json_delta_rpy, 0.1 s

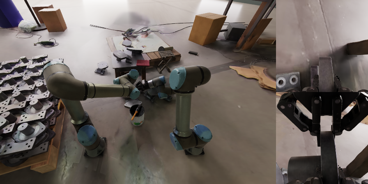R 489 81 158, 11 88 -47, 92 8 37, 21. L 476 165 166, 37 30 -88, 91 8 40, 21. Camera -340 57 954, 71 -1 -71, -2 -100 0

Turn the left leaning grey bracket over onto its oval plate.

{"right": {"position": {"x": -1.5, "y": -0.2, "z": -0.2}, "grip": 0.12}, "left": {"position": {"x": 0.2, "y": -0.5, "z": 1.0}, "grip": 0.12}}
